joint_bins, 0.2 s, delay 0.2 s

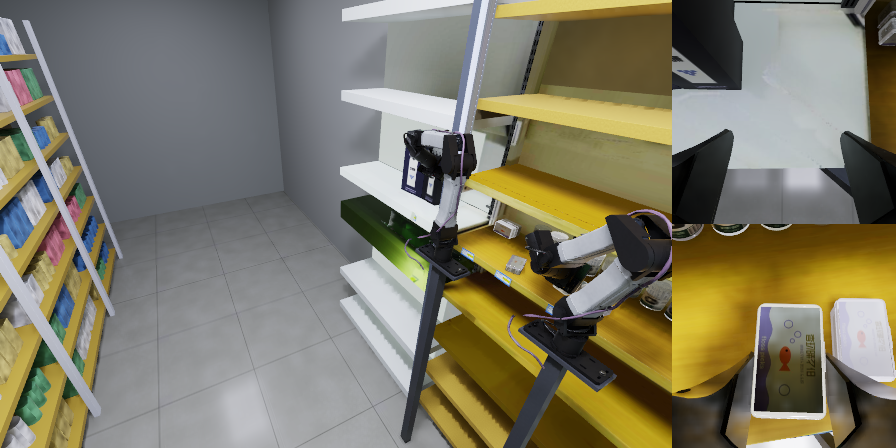R joints 64 69 19 -6 62 50, 217 -100 64, 91 -15 -39, -15 -99 2, 52. L joints 76 89 80 -64 55 66, 190 504 220, 83 -2 -55, 0 -100 4, 87. Camera -804 -465 719, 39 78 -49, 89 -45 0

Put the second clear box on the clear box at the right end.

119 116 120 139 122 110 111 128 128 128 128 128 128 255
